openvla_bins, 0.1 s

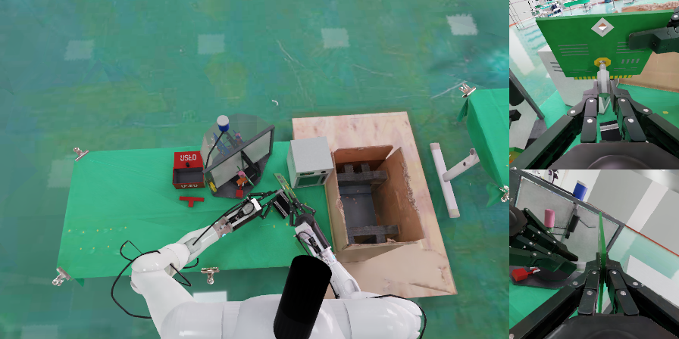R 137 105 1275, -47 -82 32, 80 -55 -25, 4. L 85 99 1329, 80 -45 40, 54 83 -13, 15. Camera 1468, -1 -38 -93

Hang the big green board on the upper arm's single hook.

128 128 128 128 128 128 0 129 126 128 129 130 128 0
